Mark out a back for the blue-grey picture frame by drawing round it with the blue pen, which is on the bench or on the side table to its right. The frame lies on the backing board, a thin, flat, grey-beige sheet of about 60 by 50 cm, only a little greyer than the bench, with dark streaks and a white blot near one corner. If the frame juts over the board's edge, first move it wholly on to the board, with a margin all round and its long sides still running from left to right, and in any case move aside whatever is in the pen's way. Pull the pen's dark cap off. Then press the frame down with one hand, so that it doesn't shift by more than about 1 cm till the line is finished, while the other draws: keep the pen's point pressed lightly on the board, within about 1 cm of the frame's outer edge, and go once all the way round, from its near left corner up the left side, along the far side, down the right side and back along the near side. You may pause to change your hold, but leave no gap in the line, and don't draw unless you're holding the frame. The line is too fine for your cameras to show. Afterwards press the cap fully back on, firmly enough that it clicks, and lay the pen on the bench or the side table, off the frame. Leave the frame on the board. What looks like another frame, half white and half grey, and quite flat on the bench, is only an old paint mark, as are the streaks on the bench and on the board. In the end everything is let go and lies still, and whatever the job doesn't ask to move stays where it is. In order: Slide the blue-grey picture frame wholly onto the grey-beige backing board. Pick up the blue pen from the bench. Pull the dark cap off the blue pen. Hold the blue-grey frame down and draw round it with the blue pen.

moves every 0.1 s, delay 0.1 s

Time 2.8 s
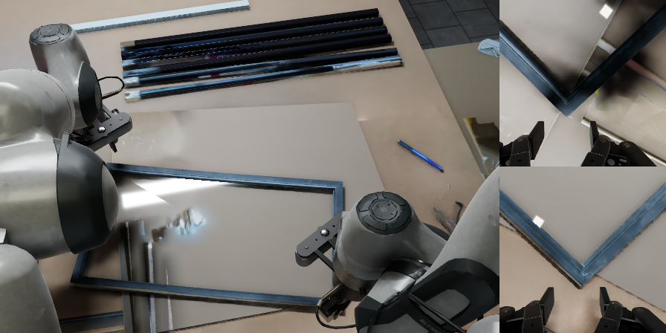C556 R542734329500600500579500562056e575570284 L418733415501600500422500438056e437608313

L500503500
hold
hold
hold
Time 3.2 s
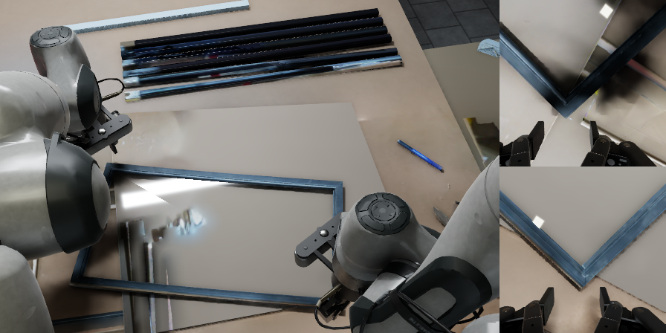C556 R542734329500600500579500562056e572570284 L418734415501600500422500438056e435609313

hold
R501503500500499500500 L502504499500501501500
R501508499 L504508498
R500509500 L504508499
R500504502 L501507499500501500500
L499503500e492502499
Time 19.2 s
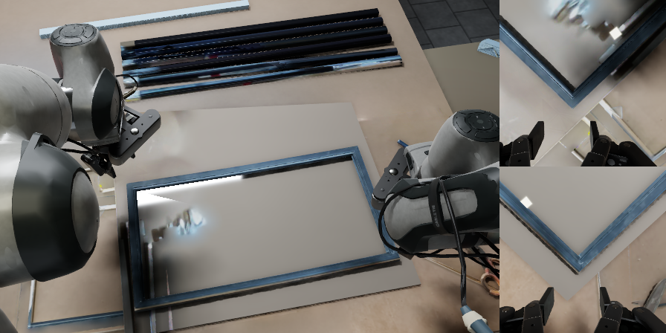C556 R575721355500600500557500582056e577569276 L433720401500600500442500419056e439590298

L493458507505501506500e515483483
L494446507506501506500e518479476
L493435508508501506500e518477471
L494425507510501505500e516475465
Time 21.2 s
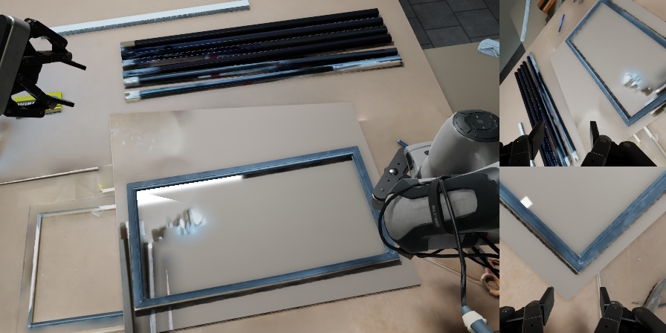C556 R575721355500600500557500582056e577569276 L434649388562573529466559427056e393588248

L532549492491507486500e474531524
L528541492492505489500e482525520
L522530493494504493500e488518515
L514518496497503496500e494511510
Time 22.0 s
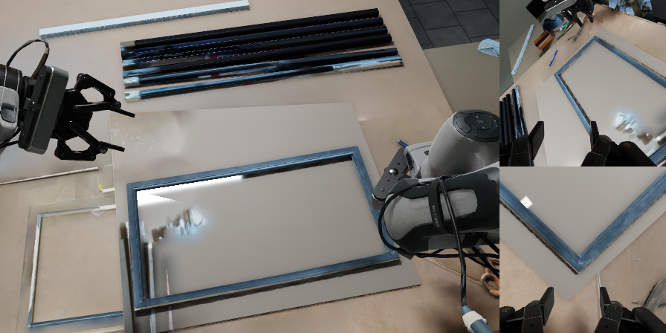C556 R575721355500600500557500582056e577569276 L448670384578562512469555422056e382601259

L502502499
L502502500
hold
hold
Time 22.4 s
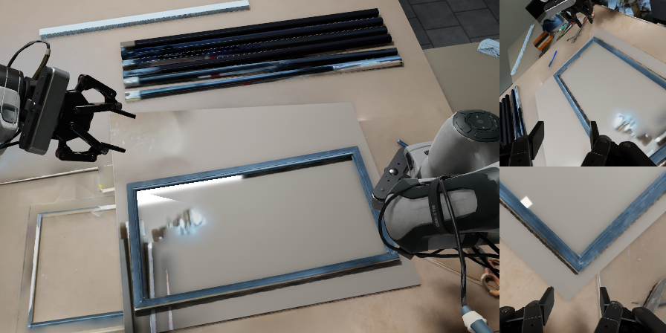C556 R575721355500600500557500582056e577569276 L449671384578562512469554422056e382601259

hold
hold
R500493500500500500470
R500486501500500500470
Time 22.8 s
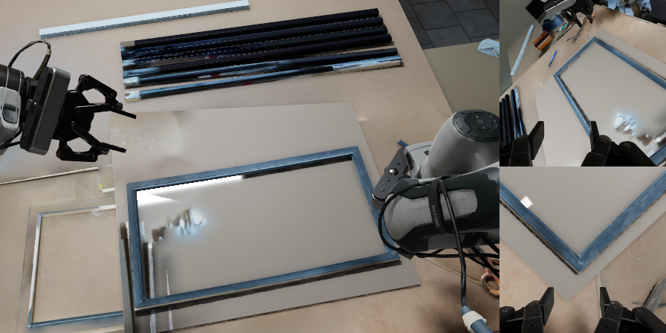C556 R575720355500600500557500582053e577569275 L449671384578562512469554422056e382601259

R506476514500501500472
R512473528499502500482
R520487546499503500491
R522503554499504500500
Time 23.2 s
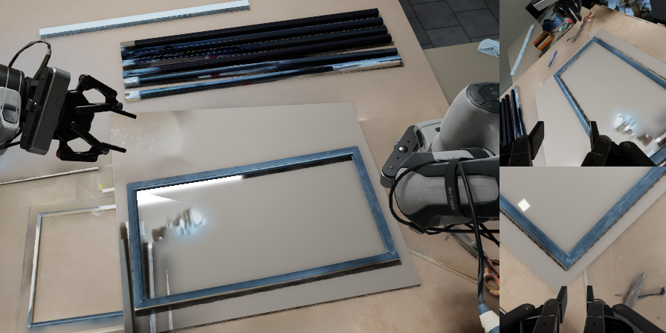C556 R579711362500600501559500581026e578569274 L449671384578562512469555422056e382601259

R524513560499505499500
R521509561500505500500
R521505560500504501500
R524506558500504501500
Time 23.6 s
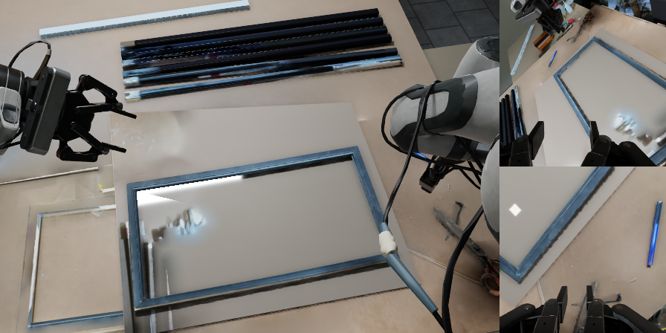C556 R590714386500600500564500577025e567574296 L449671384578562512469554422056e382601259

R523508558499504500500
R522508559499504501500
R517519548499504501500
R513532537
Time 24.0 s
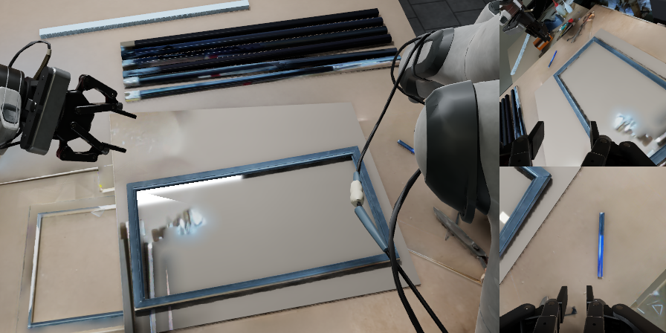C556 R601717408500600499569500572025e562585315 L449671384578562512469554422056e382601259

R505537519
R500533510
R498520503
R499513502
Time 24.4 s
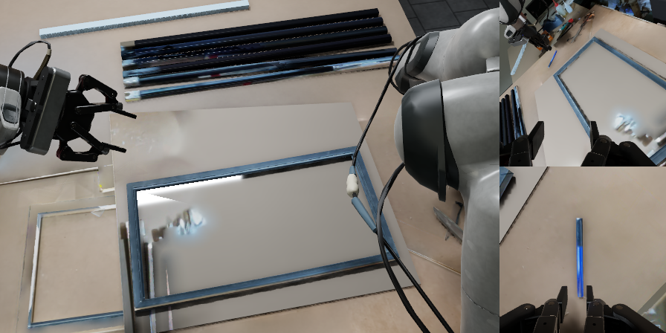C556 R603730414500600499570501572025e562596326 L449671384578561512469555422056e382601259

R500506502
R499502503
R499501503
R499502502
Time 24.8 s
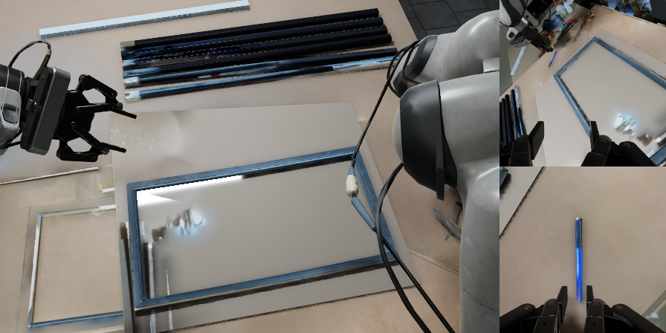C556 R603732414500600499570501572025e562597327 L449671384578561512469555422056e382601259

R500502501
R500502501
hold
hold
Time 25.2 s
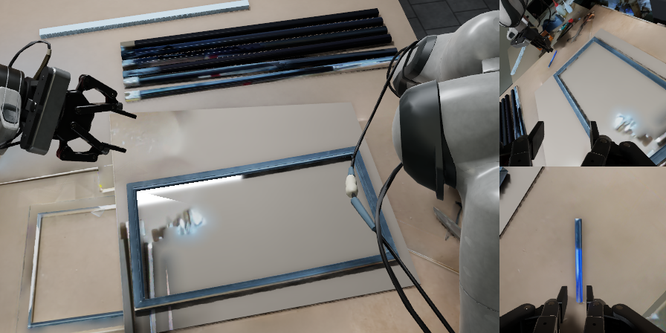C556 R603732415499600499570501572025e562597328 L449671384578561512469555422056e382601259

R501505500
R501510499
R502513499
R501509500
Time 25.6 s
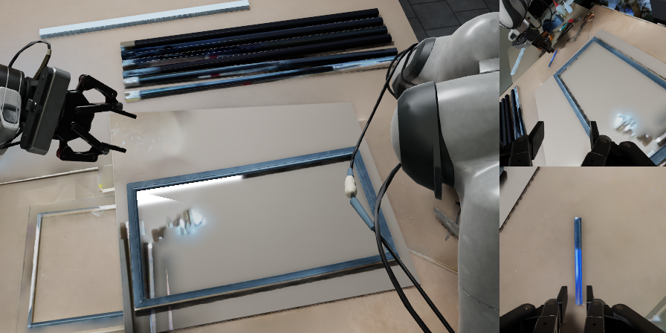C556 R604735414500600499570501572025e562598329 L449671384578561512469554422056e382601259

R501507500
R501507500
R502510500501499500500
R501509500
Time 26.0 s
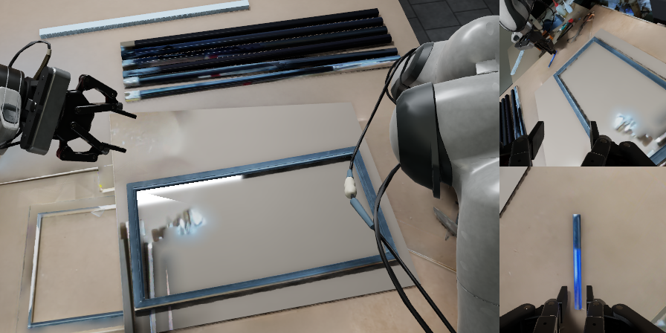C556 R604739414500600499569501572025e563600330 L449671384578561512469554422056e382601259

R500507500
R500503500
R500502500
R500501500
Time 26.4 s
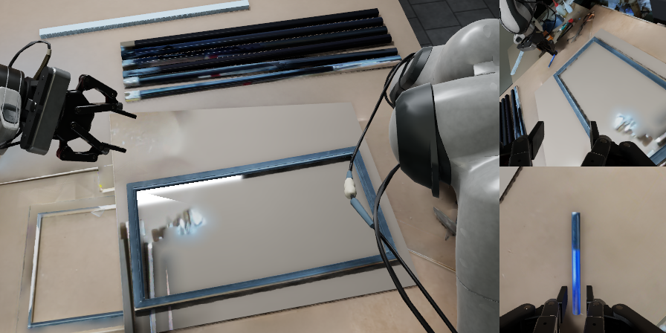C556 R604741414500600500569500572025e563601331 L449671384578561512469554422056e382601259

R500502500
R500503500
R500503500
R500503500
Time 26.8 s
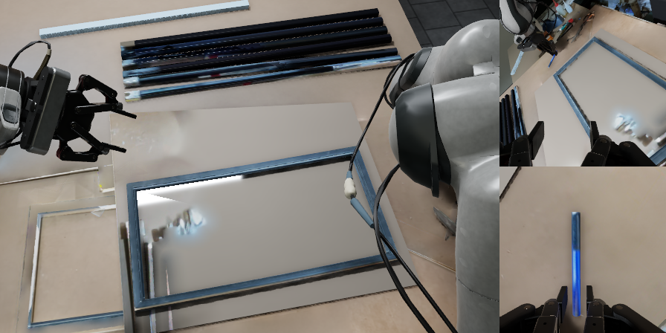C556 R604742414500600500569500572025e563602331 L449671384578561512469554422056e382601259

R500503500
R500502500
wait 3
R500502500500500500474
R500501500500500500474
R500501500500500500477
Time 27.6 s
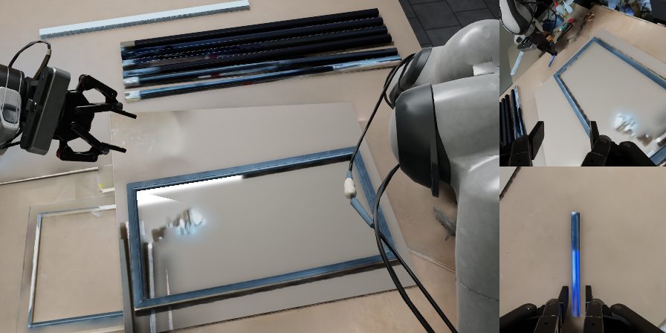C556 R604742414500600500569500572018e563602331 L449671384578561512469554422056e382601259

R499501499499500500486
R499501499499500500491
R500501499499500500491
R500501499500500499491
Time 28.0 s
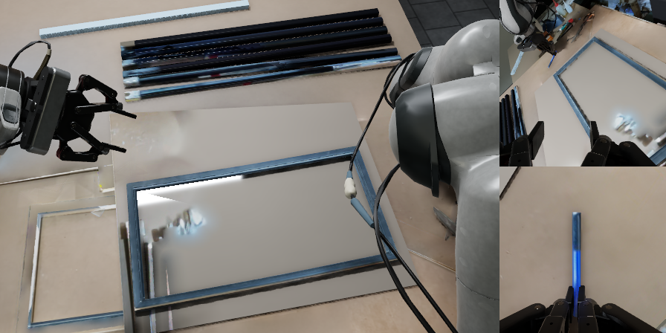C556 R604742414499600500569500572009e563602331 L449671384578561512469554422056e382601259

hold
hold
hold
hold
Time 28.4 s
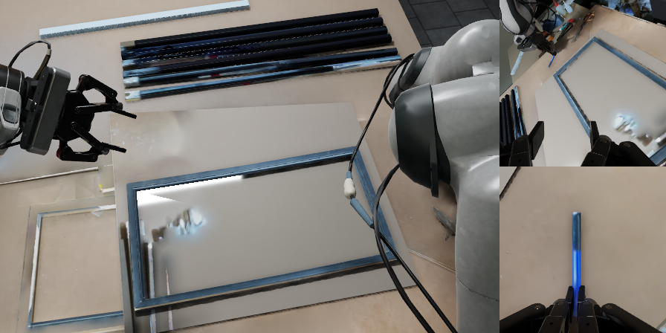C556 R604742414500600500569500572009e563602331 L449671384578561512469554422056e382601259

hold
R500500499
R500499499
R500498499
R500497499
R500497499
R500498499
R501498499
hold
R501499500
hold
R500501501
hold
R500493500 L500500500500500500488
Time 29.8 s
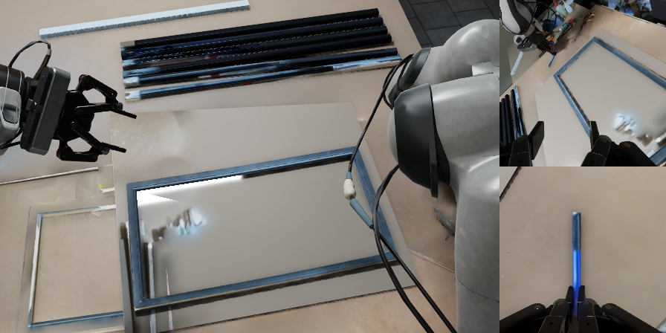C556 R604741414500600500569500572009e563601331 L449671384578561512469554422056e382601259

R500484500 L501501500500500500488
R497462499499500501491 L504503500500500500490
R494447497 L506505501
R482439492495501502491 L508507502
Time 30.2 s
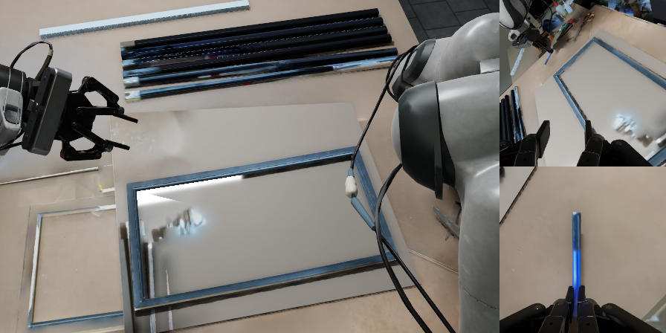C556 R603728415500600500569501572009e562595325 L450672384578561512469554422044e382602260

R472442486493502502491 L508508502
R456459481489502503491 L511510502
R447471479487502503491 L513511502
R442482477485503504491 L516513503
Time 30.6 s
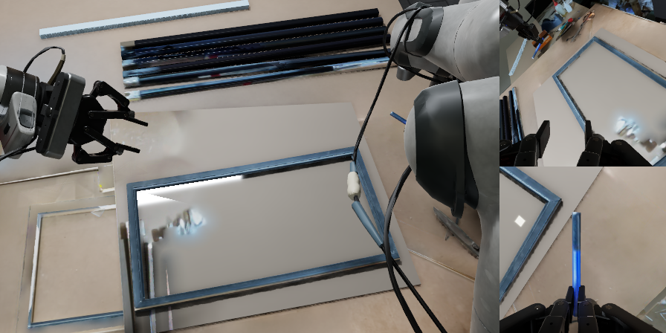C556 R586709407494599485571514569009e560586316 L455675384578561512469554422044e382602262

R441482479486503504491 L516514504
R441481477486503505491 L516515504
R440481477486503504491 L516515504
R439482478486502504491 L515514503
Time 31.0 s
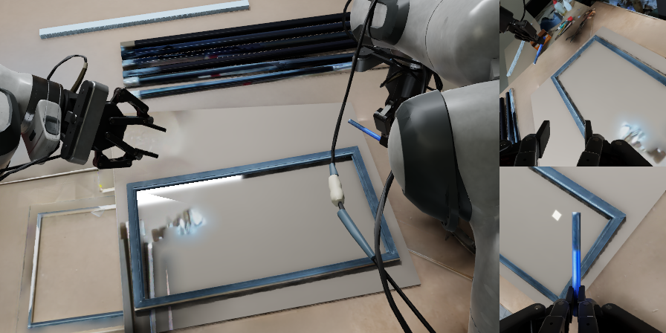C556 R564703400488594468572530562009e556586315 L461680385578561512469554422044e383604266

R439483479486502504491 L514513503
R440483479485503505491 L513511503
R440483479485503504491e494510510 L512511503
R439482479486502504491 L511510502
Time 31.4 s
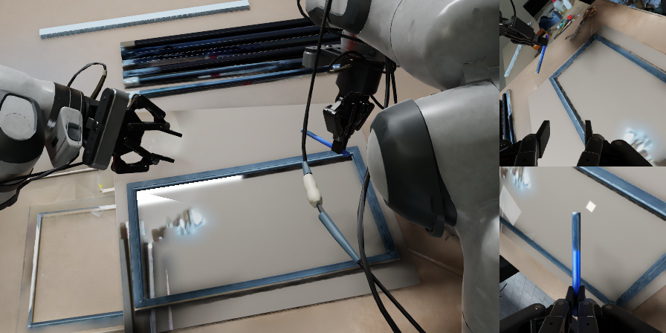C556 R538695390481585450572547552009e552588316 L467685386578561512469554422044e383605270

R438482480486502504491 L509509502
R439482479485503504491 L508508502
R439483480485502504491 L507507502
R442483481486502504491 L506506502
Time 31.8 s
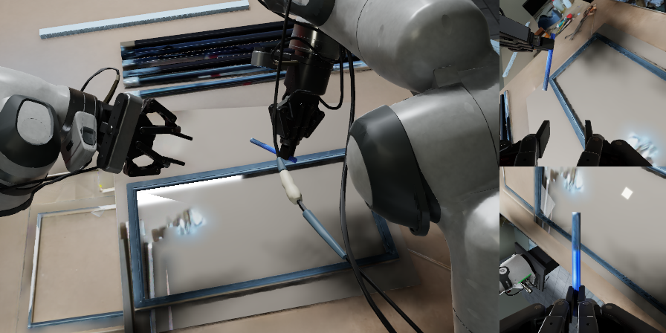C556 R509687380474569433570562536009e547593320 L472689387578561512469554422044e384606273

R445483482487502503491 L505506501
R456486486489502503491 L504505501
R464489489491501503491 L503504501
R477492494494501502491 L502502501
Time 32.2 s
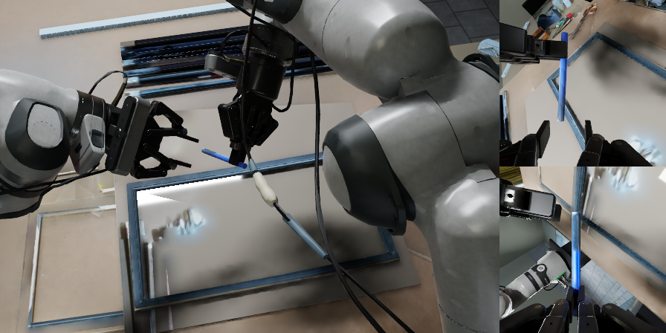C556 R491682374470558424568568526009e543598324 L474690387578561512469555422044e384607275

R485494496496500501491
R493497499
R497499501
R499500502
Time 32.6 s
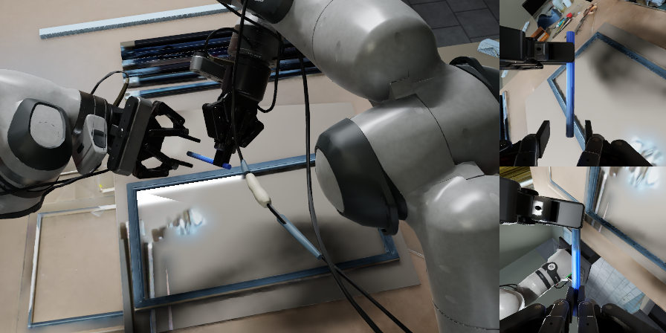C556 R486680373470554421568570522009e542601325 L474691387578561512469555422044e384607275

hold
hold
hold
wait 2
L500501500499500500460
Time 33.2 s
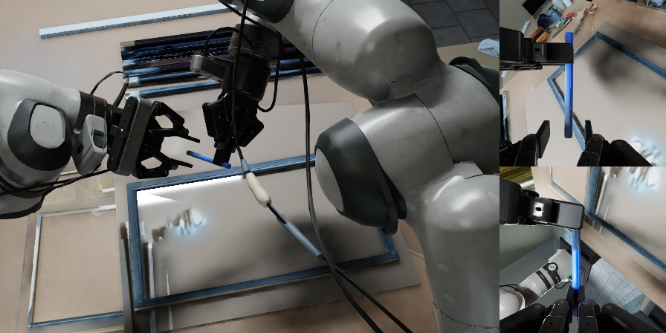C556 R486680373470554421568570522009e542601325 L474691387578561512469554422044e384607275

L500501500499500500460
L500500500500500500460
L500499500500500500469
L500499499500500500480
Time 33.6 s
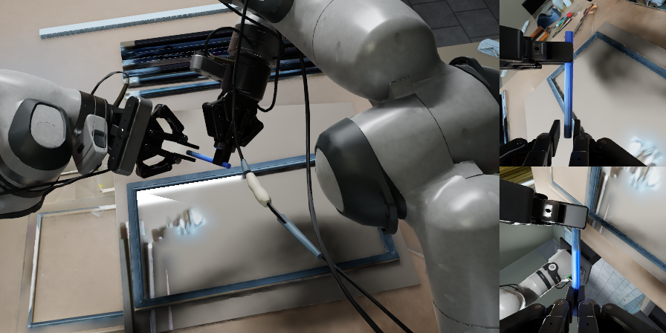C556 R486680373469554421567571522009e542601325 L474691388578562512469554422015e384607275

L500499500500500500490
L500499500500500500491
L500499500500500500491
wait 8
R500500500501500500517
R500500500501501500517 L501500500
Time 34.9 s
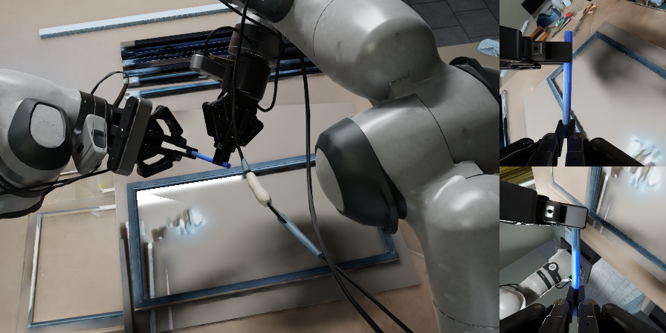C556 R486680373469554421567571522009e542601325 L474691387578562512469554422009e385607275

R498501500503503501517 L498502497497496499491
R497500500504505502509 L495507494494493498491
R492500501510511505500 L491510489490490497491
R488503501514515506500 L490511487488487496491
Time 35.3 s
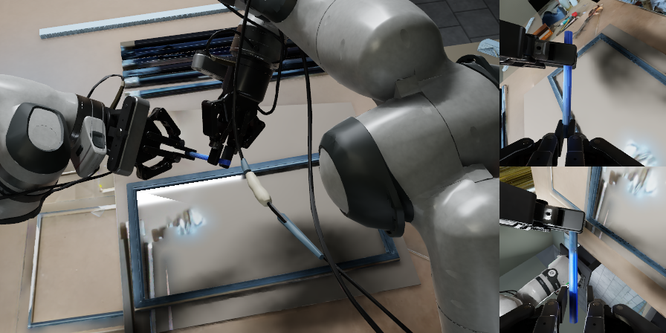C556 R484681374462558428567571522026e544595319 L473692386579560514479547415009e384606273

R487505499518519507500 L490510487488487496491
R485507498518520507500 L492510486488487496491
R484510499519521507500 L493508486487487496491
R484510498519520507500 L492508487488486496491
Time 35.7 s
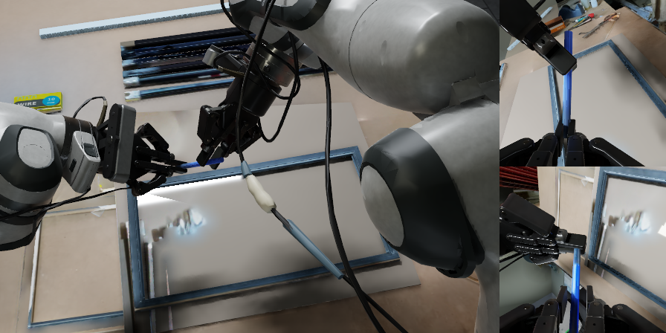C556 R479683375443569454567570522026e548581305 L469695381579559517497533406009e383604268

R482511498518518507500 L493508486488486495491
R481512497516517507500 L493508485487486495491
R482513496508509504500 L494506486488487496491
R484511495501501501500 L495504488489488497491
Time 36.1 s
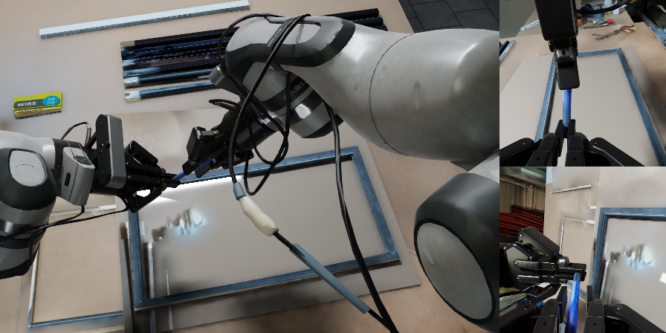C556 R472689374431571486568570522026e553574292 L466698376579557523518513403009e383602263

R489504500497497500500 L498504491493492498491
R494503501497498499500 L500502494496496498491
R497501500 L503500498
R497500499499499500500 L503499499
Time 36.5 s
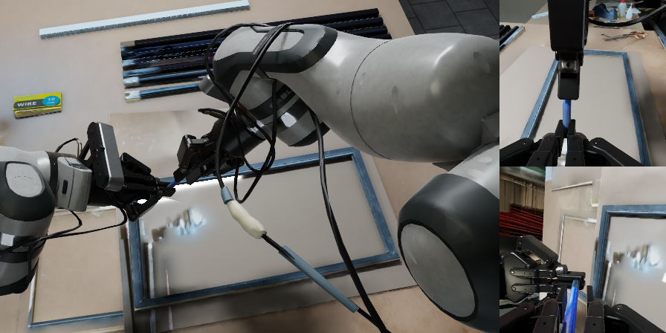C556 R469691374431571484567570522026e550575294 L464699373578557526529503404009e384599260

R497500499 L502499500
R497500499 L502499500
R498500500 L503499500
R498500500 L503499500
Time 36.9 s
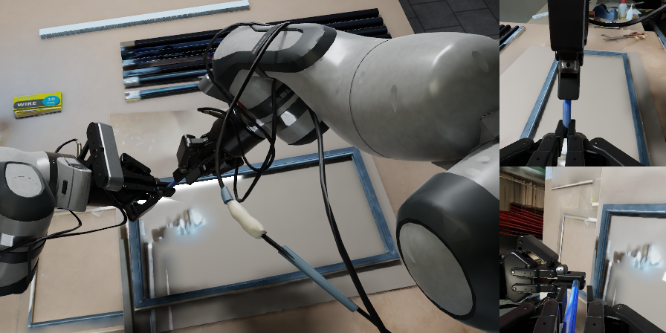C556 R468691373431571483567571522026e550575294 L464699373578557526529503404009e384599260

R498500500 L503499500
R497500500 L502499500
R497501499 L502499500
R497501499 L502499500
R497501499499499500474 L502499500
R497501499499499500474 L502499500
R497501500500500500477 L502499500
R497501500500500500486 L502499500
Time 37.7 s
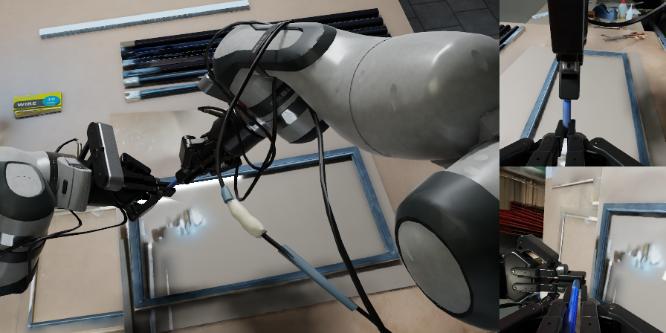C556 R468691373431570482567571522012e550575294 L464699373578557526529503404009e384599260

R498502500500501500491 L502499500
R498502500500501500491 L502499499
R498502500500500500491 L502499499
R498502500 L502499500
R498501500 L502499500
R498501500 L502499500
R498501500 L502499500
R498501500 L502499500
R498501500 L502499500
R498501500 L502499500
R498501500 L502499500
R498501500 L502499500
R498501500 L502499500
R498501500 L502499500
R498501500 L502499500
R499500501 L501500499
R500499501 L500501499
R502497501 L498503498
R504495502 L496505498
R506492503 L493508497
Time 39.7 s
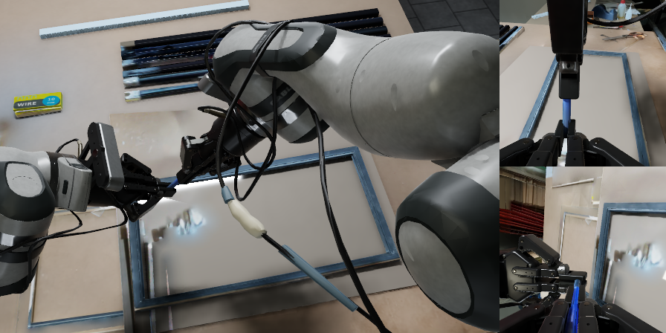C556 R469691373432571482567571522009e551575294 L464699373578557525529503404009e384600260

R508490504 L489511497
R512485503499504498491 L477521498500501501491
R514483500498508497491 L471525500500501499491
R501496487496516492491 L463523521501503494491
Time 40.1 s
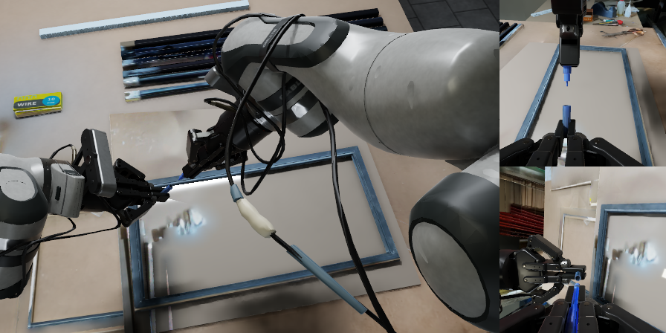C556 R473686374432572484570569517009e553574291 L458705372579557524528503404009e381605263

R488508477494522489491 L458520539502505490491
R479516471495524487491 L456522550501507489491
R481513474494524487491 L457524549500507490491
R486512476494524488491 L466533538500505492491
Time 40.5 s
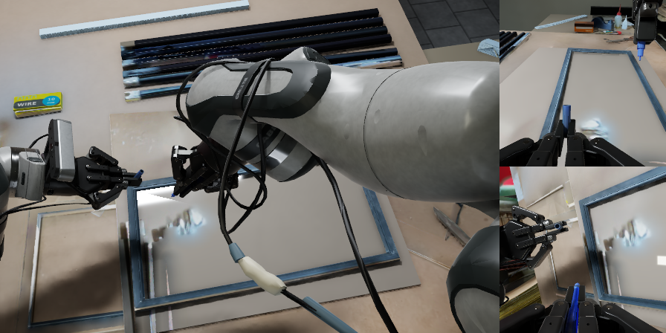C556 R467691365441580497580559489009e554571284 L444711388587545520522501402009e376620271

R485512477494524488491 L472542529500504493491
R484512476494523488491 L484545514500502497491
R490506486496514492491 L491526505
R492506490497513493491 L495520500
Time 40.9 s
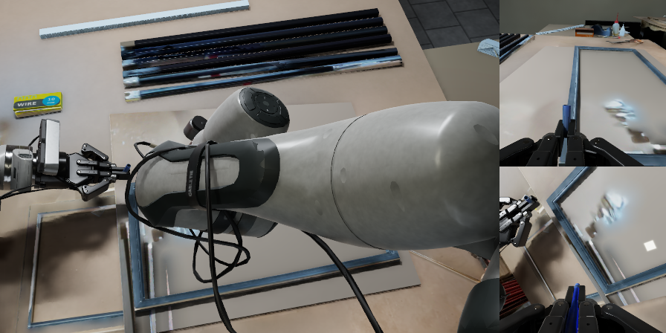C556 R460696355455589505580543459009e552571280 L436725399592536516518499402009e376639284

R495505494497511495491 L495513499
R489508485497513493491 L497518498
R492505490497512495491 L499510499
R490507488497513492491 L497511499
